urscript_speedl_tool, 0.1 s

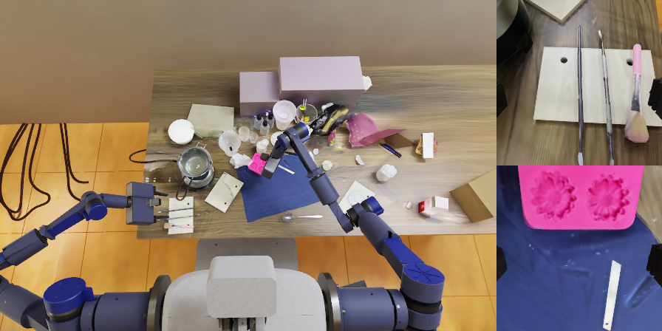R 92 1261 467, -8 100 5, 45 -1 90, 81. L -326 1210 285, 66 74 9, 12 1 -99, 81. Camera 1310, 0 94 35, 100 0 0

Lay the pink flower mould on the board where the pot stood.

speedl(in_tool([-0.006, 0.007, 0.011, 0.00, 0.00, 0.00]), a=5) # right
rq_move(1) # right
speedl(in_tool([0.000, 0.000, 0.000, 0.00, 0.00, 0.00]), a=5) # left
rq_move(0) # left
